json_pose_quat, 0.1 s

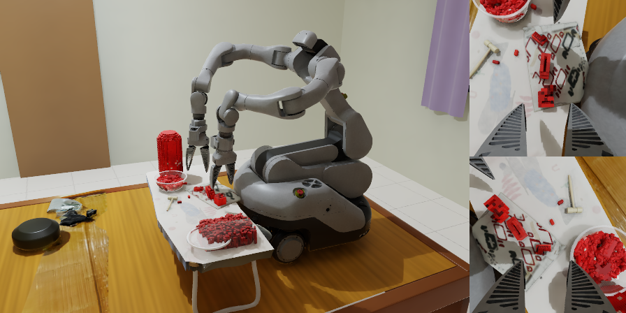R 507 -134 106, 9 15 -99, 87 -50 1, 83. L 451 74 106, 3 -17 -99, -98 -20 1, 83. Camera 958 1697 854, -31 -89 -34, -94 33 0
{"right": {"position": [0.507, -0.134, 0.106], "rotation": [0.040, -0.862, -0.499, -0.076], "gripper": 0.083}, "left": {"position": [0.451, 0.074, 0.106], "rotation": [0.056, 0.773, -0.628, 0.063], "gripper": 0.083}}

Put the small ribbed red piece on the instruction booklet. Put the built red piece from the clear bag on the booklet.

{"done": true}
